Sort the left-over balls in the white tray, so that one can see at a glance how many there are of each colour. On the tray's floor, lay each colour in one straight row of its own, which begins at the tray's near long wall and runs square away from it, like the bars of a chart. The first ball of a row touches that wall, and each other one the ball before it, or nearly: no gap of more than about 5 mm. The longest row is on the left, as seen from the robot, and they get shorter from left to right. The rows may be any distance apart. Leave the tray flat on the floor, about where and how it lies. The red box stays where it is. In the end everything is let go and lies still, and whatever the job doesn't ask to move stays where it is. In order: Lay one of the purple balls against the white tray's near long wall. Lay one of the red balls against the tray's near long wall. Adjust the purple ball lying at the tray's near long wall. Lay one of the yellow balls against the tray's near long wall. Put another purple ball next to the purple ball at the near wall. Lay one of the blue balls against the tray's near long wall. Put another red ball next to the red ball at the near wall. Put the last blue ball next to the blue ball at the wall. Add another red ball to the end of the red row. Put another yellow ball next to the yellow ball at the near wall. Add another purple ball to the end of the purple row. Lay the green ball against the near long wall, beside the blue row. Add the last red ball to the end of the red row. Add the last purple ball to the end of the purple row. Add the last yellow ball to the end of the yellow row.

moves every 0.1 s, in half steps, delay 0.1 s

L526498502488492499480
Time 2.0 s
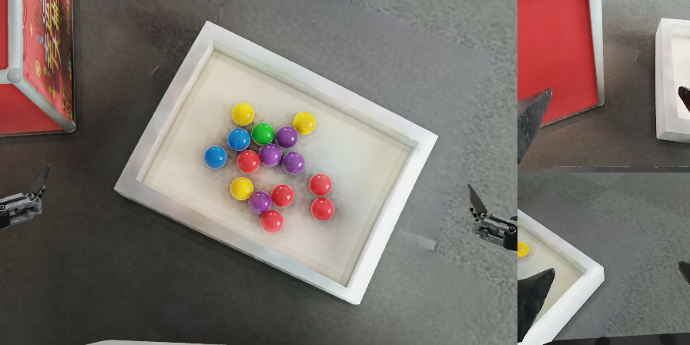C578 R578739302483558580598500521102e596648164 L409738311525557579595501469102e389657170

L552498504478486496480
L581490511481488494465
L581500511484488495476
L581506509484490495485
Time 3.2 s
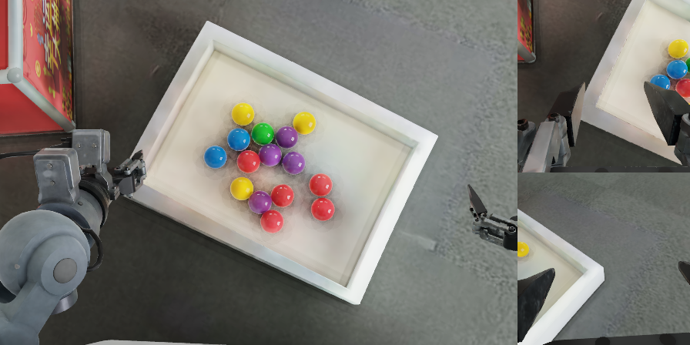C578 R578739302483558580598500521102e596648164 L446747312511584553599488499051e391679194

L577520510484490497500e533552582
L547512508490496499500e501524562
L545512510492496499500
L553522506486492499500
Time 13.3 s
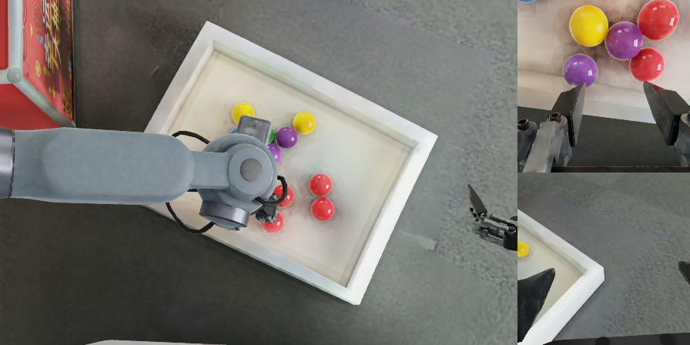C578 R578739302483558580598500521102e596648164 L489775293503600497597497475050e403664292

L526506496502488502500
L520508498502488502500
L514510497500490502500
L514508499500492502500
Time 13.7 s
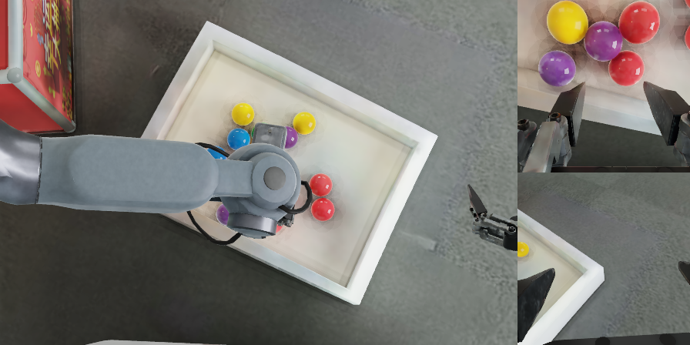C578 R578739302483558580598500521102e596648164 L495777291502600499599498484050e409668292

L512508499502492502500
L512506497502492500500
L512506497500492502500
L510504499500494502500
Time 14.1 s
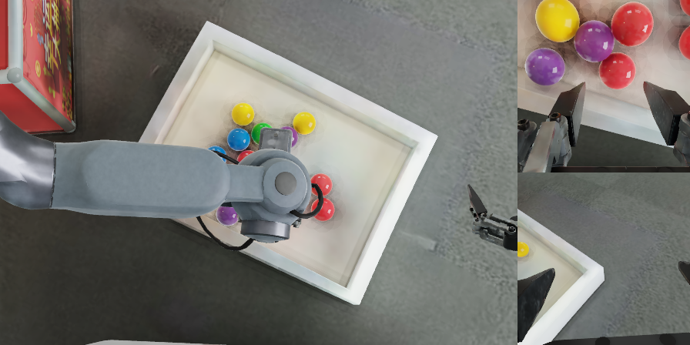C578 R578739302483558580598500521102e596648164 L497778291501600500599499490050e412670291

L506502501
hold
hold
hold
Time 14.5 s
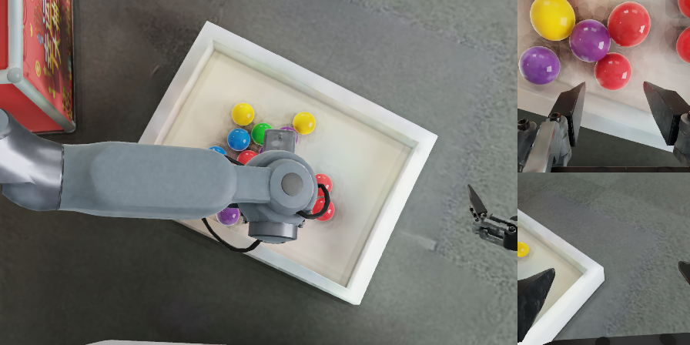C578 R578739302483558580598500521102e596648164 L498779291500600500600500491050e414671291

hold
L500522500
L500544500
L498552496
L496550496
L496528498500500500483
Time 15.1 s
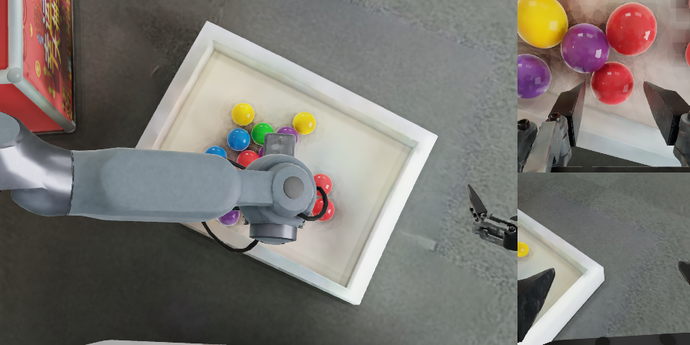C578 R578739302483558580598500521102e596648164 L499786291501600500600499492050e416673289

L496510498500500500483
L498500498500500500488
L500500498500500500495
L500500498500500500495
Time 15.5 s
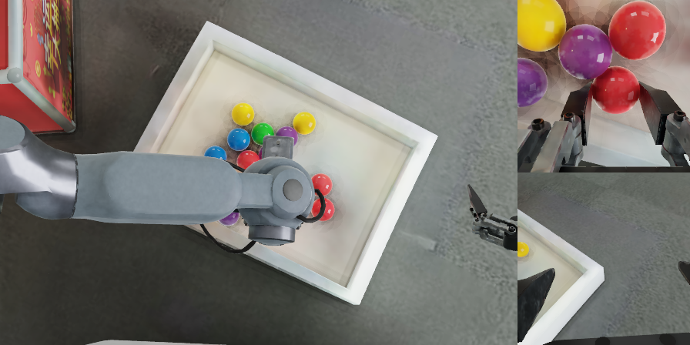C578 R578739302483558580598500521102e596648164 L498789291501600500600499492038e416674289

hold
L500480498500500500506
L500460498
L504436504500504500500e480488506
L504424506500508500500e481482510
L485440511500514498500
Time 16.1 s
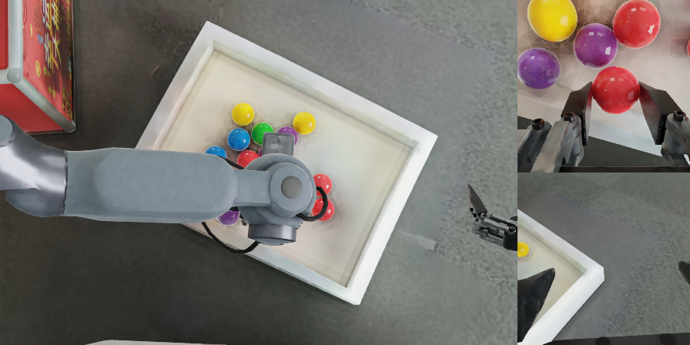C578 R578739302483558580598500521102e596648164 L497780290499600500600501491038e413672289

L459460519500520498500
L436480525500518500500
L434490524500518500500
L440494521500514500500
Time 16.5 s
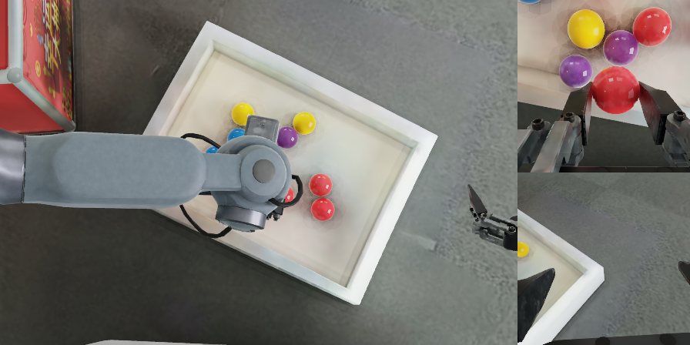C578 R578739302483558580598500521102e596648164 L489774294500600500598500478038e404666291

L440498521502514500500
L436502522502516500500
L435506520500514500500
L442514521500516500500
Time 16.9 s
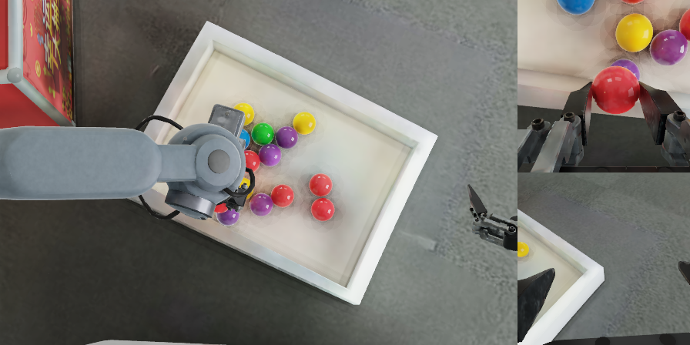C578 R578739302483558580598500521102e596648164 L476774298501600500595500468038e394660290

L445520519500520502500
L461516511498512502500
L482524504498506502500
L496534502500508500500
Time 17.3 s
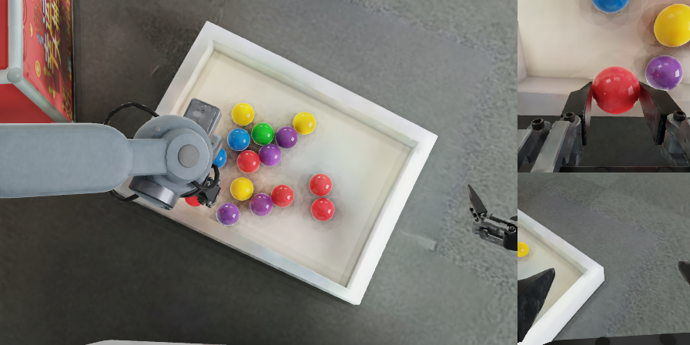C578 R578739302483558580598500521102e596648164 L468777301500600500591500459038e390656289

L498538494500508500500e521498516
L494530495500506502500e520492520
L494522501
L496518502
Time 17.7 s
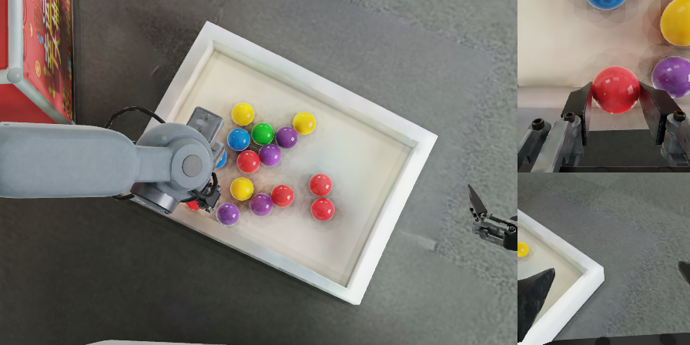C578 R578739302483558580598500521102e596648164 L467784300500600500589500455038e393657291

L496516498
L498516494
L498516496e513494513
L500510496e513488517
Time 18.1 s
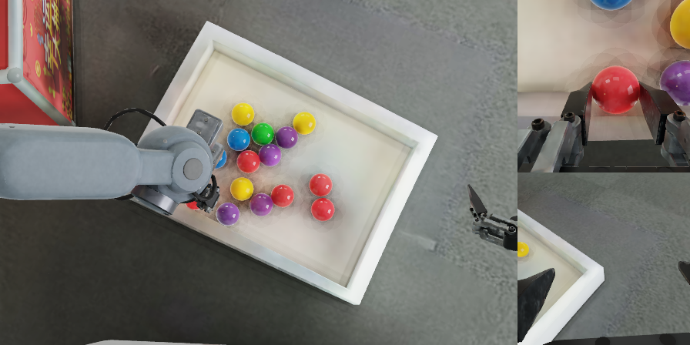C578 R578739302483558580598500521102e596648164 L467787301500600500589500454038e394658291

L496506502
L496508502
L498506500
hold
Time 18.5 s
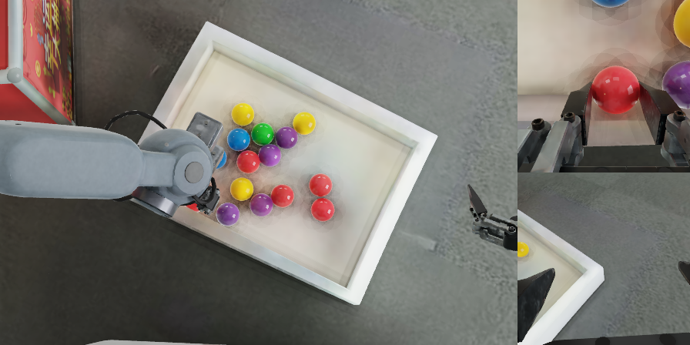C578 R578739302483558580598500521102e596648164 L467789300500600500589500454038e396657293

hold
hold
L502500500498500500514
L502500500498500500513
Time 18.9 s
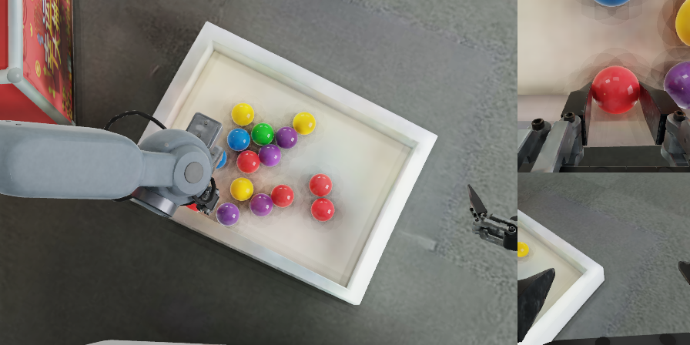C578 R578739302483558580598500521102e596648164 L467789300500600500589500454039e396657293

L500500500500500500510
hold
hold
hold
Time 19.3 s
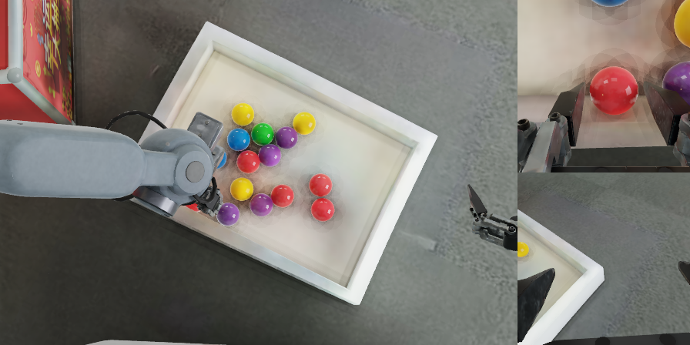C578 R578739302483558580598500521102e596648164 L467789300500600500589500454050e396657294

hold
L498482500
L498466500
L502448504
L506438505
L522448498
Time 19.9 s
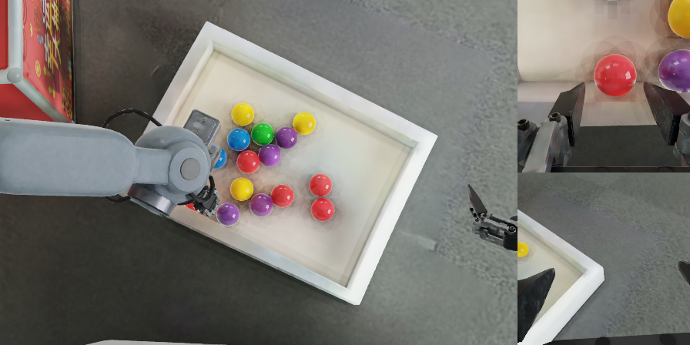C578 R578739302483558580598500521102e596648164 L466782299499600499589500455050e394654294

L536464493
L545482486e528498518
L543492488e532502517
L533498489
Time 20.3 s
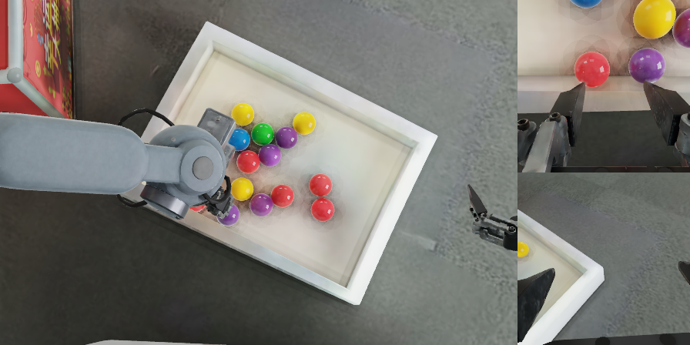C578 R578739302483558580598500521102e596648164 L471776297500600499589500455050e395652296

L523500490
L519504492
L516508497
L514508497
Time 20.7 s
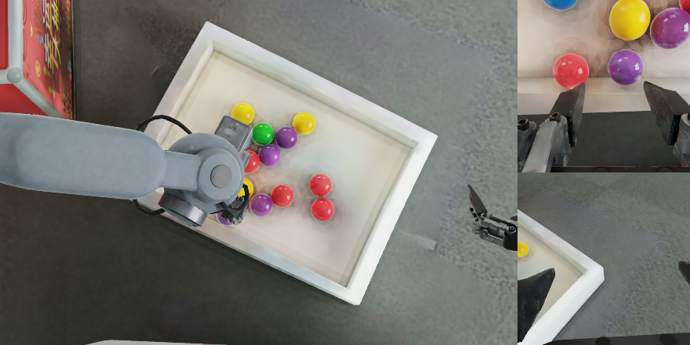C578 R578739302483558580598500521102e596648164 L477777295500600500589500454050e400654297

L512508497
L512508497
L512508497
L508504499
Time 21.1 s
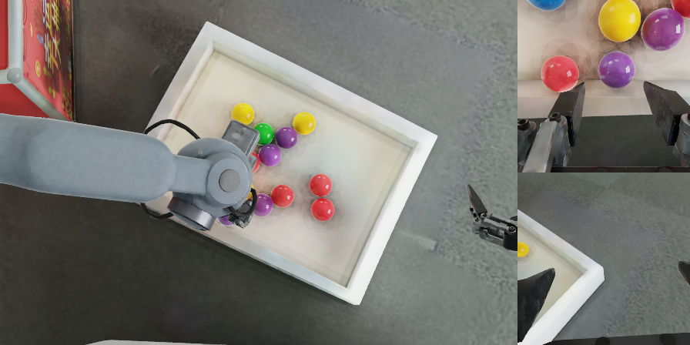C578 R578739302483558580598500521102e596648164 L479778294500600500589500454050e402656297

L504502502
L502500504
L502500504
L502498504
L502498502
hold
L502498502
L502498502
L502500502
L502500502
L502520502
L502536502
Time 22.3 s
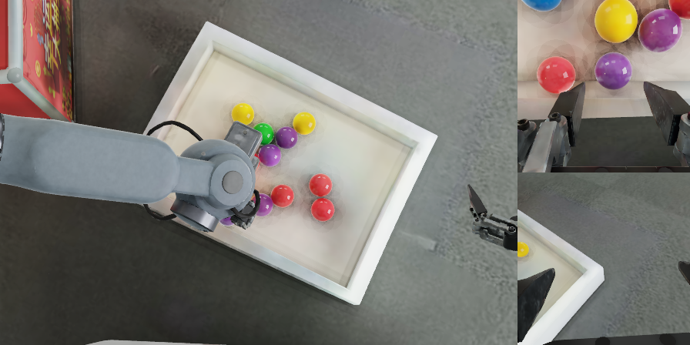C578 R578739302483558580598500521102e596648164 L480779294500600500589500454050e403657297

L498536500
L496530500
L498526500
L498524498
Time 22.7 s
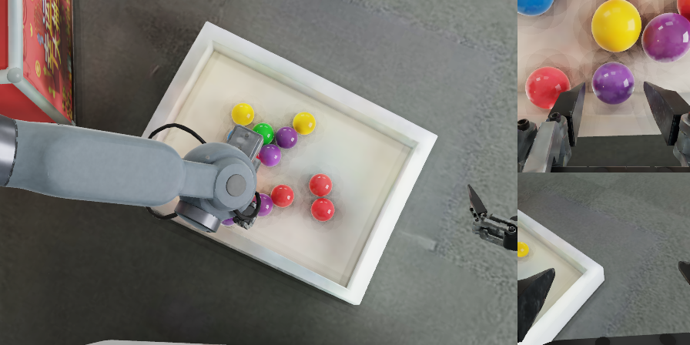C578 R578739302483558580598500521102e596648164 L481785294500600500589500454050e405659297

L498520498
L498514500
L498508500500500500482
L498504500500500500482
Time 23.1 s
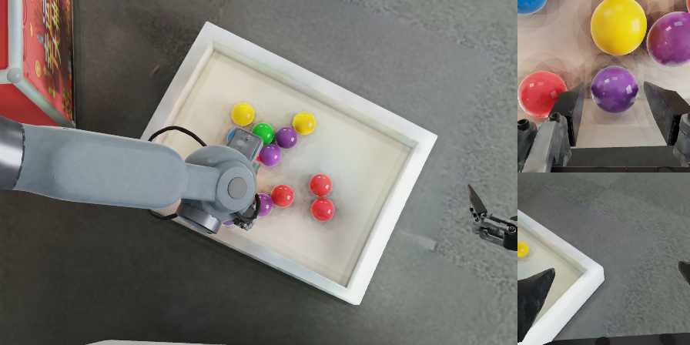C578 R578739302483558580598500521102e596648164 L480788294500600500589500455048e406661296

L500502498500500500488
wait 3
L496498498500500500506
L494494497
L494498497
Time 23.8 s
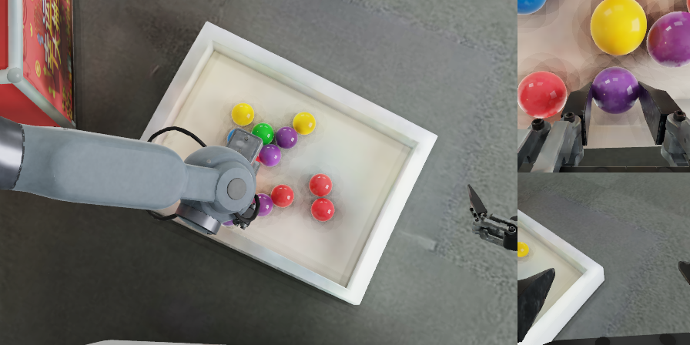C578 R578739302483558580598500521102e596648164 L480788294500600500589500455038e406661296

L496504498
L496504500
L496504500
hold
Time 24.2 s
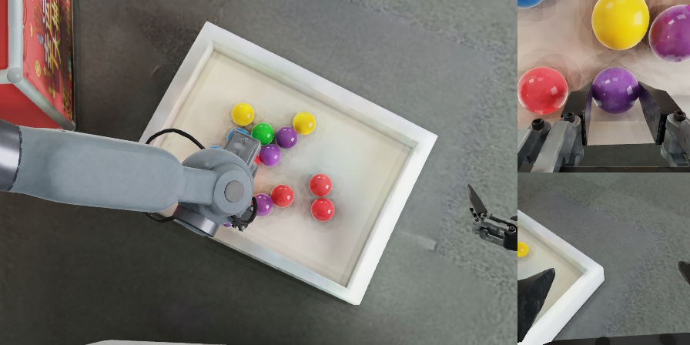C578 R578739302483558580598500521102e596648164 L480788293500600500589500455038e405661296

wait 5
L498502500500500500514
L498502500500500500513
L496502500500500502509
hold
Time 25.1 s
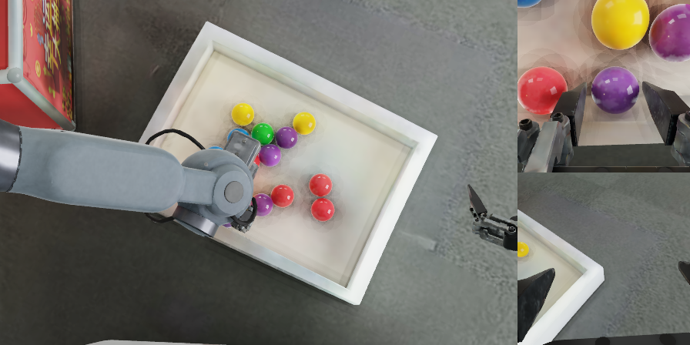C578 R578739302483558580598500521102e596648164 L480789293500600500589500454049e405661296

hold
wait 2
L500484500
L500466500
L504448504500496498500
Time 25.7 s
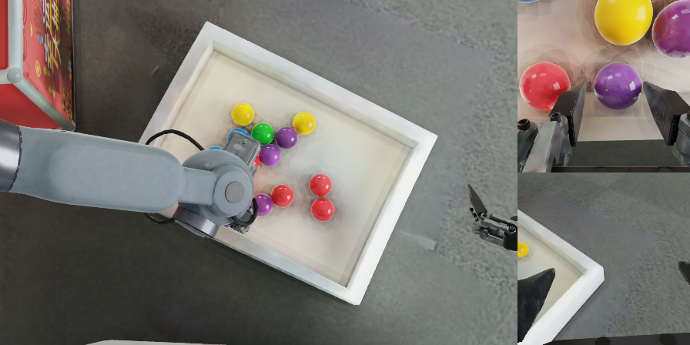C578 R578739302483558580598500521102e596648164 L479787293499600500589501455050e405660296

L504438506500490498500
L511452515502480498500
L518470523502472498500
L519482531500468498500e497516488
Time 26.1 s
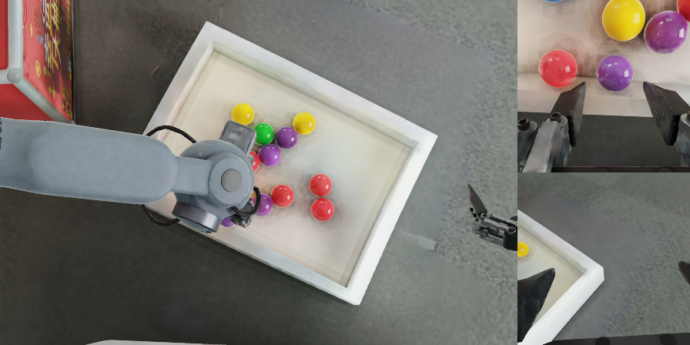C578 R578739302483558580598500521102e596648164 L480778294499600500594500465050e402657296

L519490533500468498500e499520486
L512496523502480500500
L512500521502484500500
L514502519500482498500
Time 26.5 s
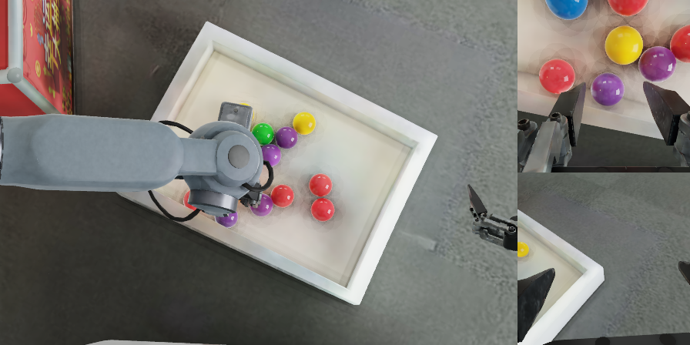C578 R578739302483558580598500521102e596648164 L482776299500600500598500482050e402660295

L512504523500482500500
L507502517500486500500
L509504513500486498500
L505508514500484500500
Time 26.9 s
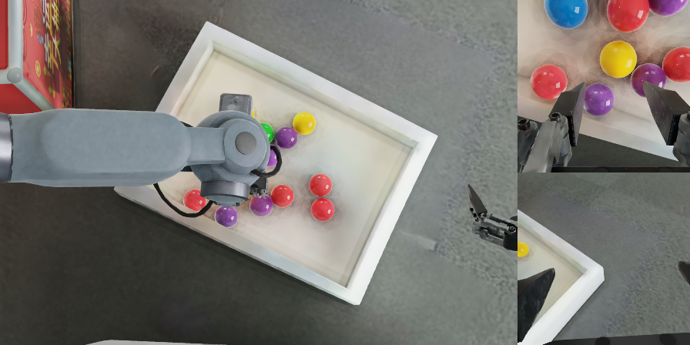C578 R578739302483558580598500521102e596648164 L484777302500600500600500493050e404662294

L507508513502484500500
L509508513502484500500
L505506508500490500500
L502502504
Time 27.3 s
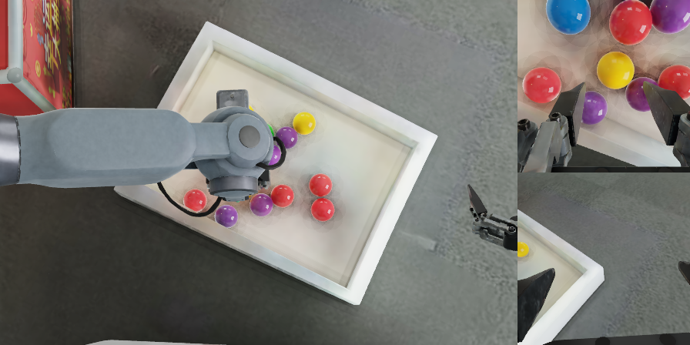C578 R578739302483558580598500521102e596648164 L485779304500600500600500504050e405663294

hold
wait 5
L500522502
L502544502
L498552498
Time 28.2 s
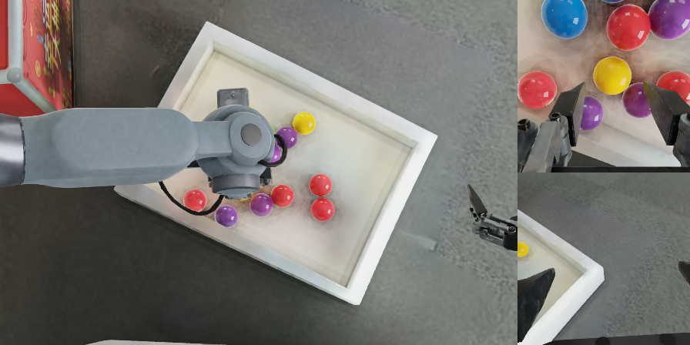C578 R578739302483558580598500521102e596648164 L486781305500600500600499505050e406665293

L494550497
L494530499500500500483
L496510496500500500483e499510492
L498502498500502500488
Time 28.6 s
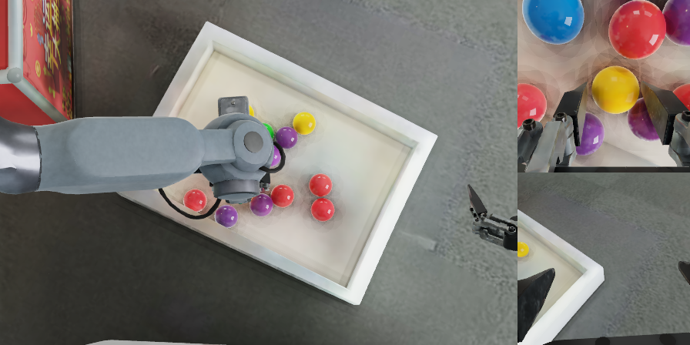C578 R578739302483558580598500521102e596648164 L486789305500600500600500506042e408668292

L500500498498502500495
L500500500500500500495
hold
L500480500500500500506
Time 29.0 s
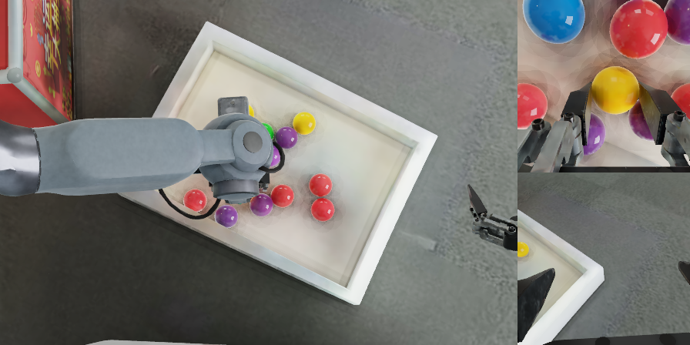C578 R578739302483558580598500521102e596648164 L486789305500600500600500505038e408668291

L500460498
L504436504500506500500
L504424506502512498500
L515438487502524498500e484482505
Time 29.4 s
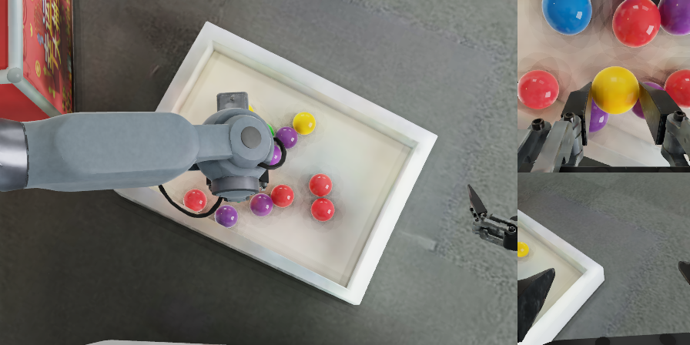C578 R578739302483558580598500521102e596648164 L485780304499600500600501503038e406665292

L519460464500532500500e498494504
L529482439498534498500
L530496433500536498500
L520500452500524500500
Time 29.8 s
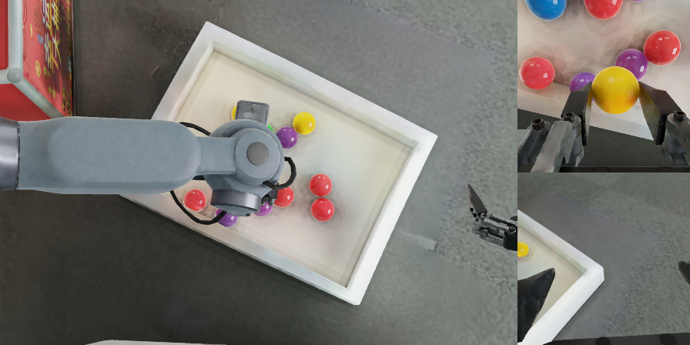C578 R578739302483558580598500521102e596648164 L489773297500600500598500482038e405664294

L516514456498524500500
L515528459500532500500
L509522467498522500500
L499528484498514502500
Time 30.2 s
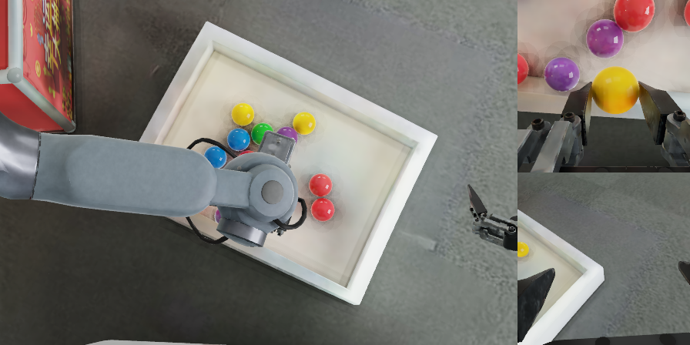C578 R578739302483558580598500521102e596648164 L493776289501600500593499464038e409665294

L496536500500514502500
L494538497500514502500
L494532497500510500500
L496524496e501514488
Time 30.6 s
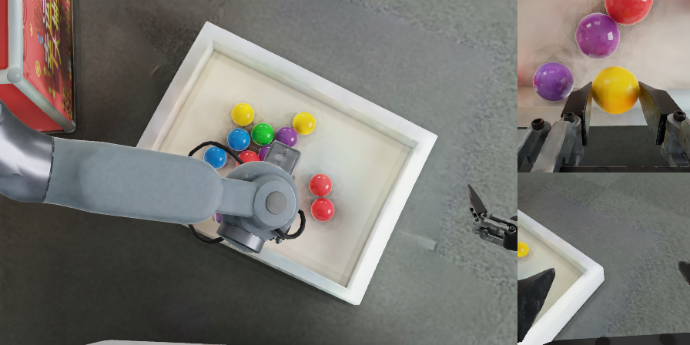C578 R578739302483558580598500521102e596648164 L493782288500600500590500456038e412667294

L496520496e501516488
L498518494
L498516498
L498516496
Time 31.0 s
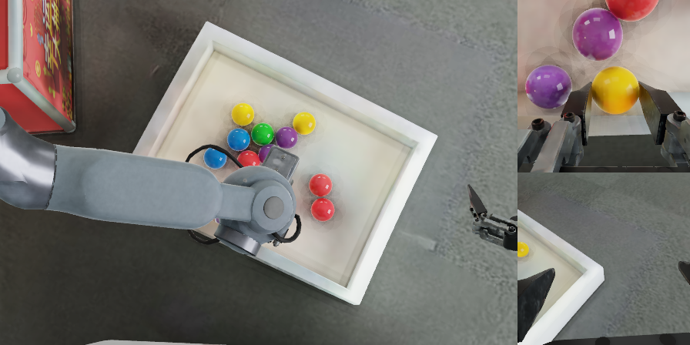C578 R578739302483558580598500521102e596648164 L493786287500600500589500455038e412669292

L498514496
L498512496
L500506498
L498504498
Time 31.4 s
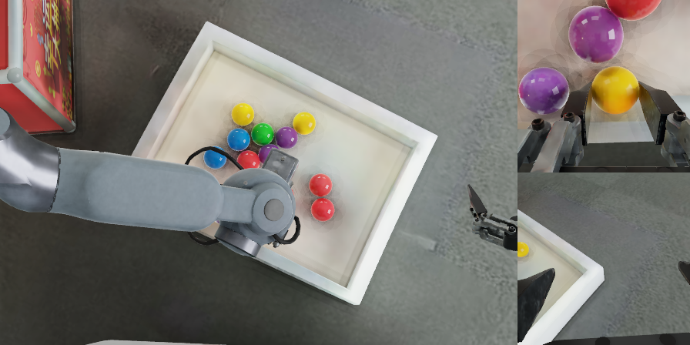C578 R578739302483558580598500521102e596648164 L493788287500600500589499455038e413670292

hold
hold
L500502498500500502514
L500502498500500502513
L500500500500500500510
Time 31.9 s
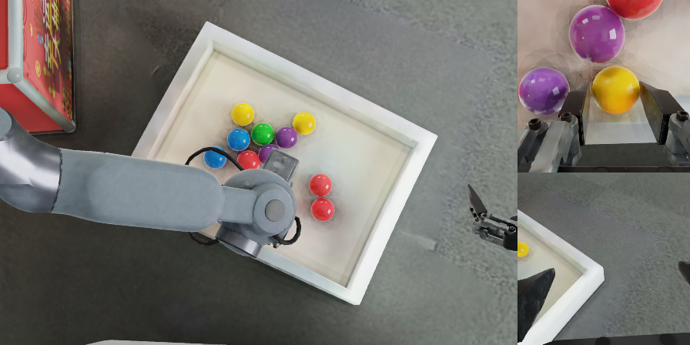C578 R578739302483558580598500521102e596648164 L493789287500600500589500455044e413670292

hold
hold
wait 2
L500484500
L500466500
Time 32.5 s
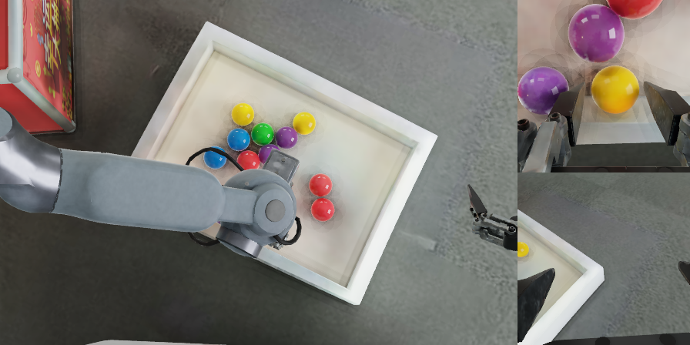C578 R578739302483558580598500521102e596648164 L492788287500600500589500455050e413669292

L502450502500504500500
L504440504
L508454521500508498500
L511472533500512498500
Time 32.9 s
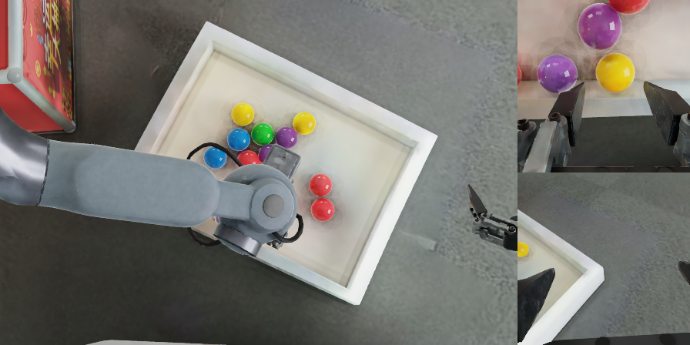C578 R578739302483558580598500521102e596648164 L492780287499600499588500453050e411666294

L505484540502510500500
L504492524
L504500520500504500500
L506506518500506498500
